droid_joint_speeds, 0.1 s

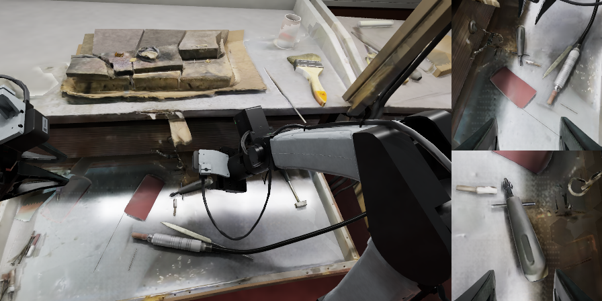R joints 11 104 53 -17 -28 -71, 346 -82 78, 23 53 -82, 97 -10 21, 43. L joints 14 95 83 -82 44 94, 302 186 263, 13 -69 -71, -98 -20 1, 45. Camera 57 -2 622, 55 -20 -81, -20 -97 10

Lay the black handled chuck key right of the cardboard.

[0.06, 0.13, 0.13, -0.02, 0.04, -0.02, 0.57, 0.00, 0.00, 0.00, 0.00, 0.00, 0.00, 0.54]
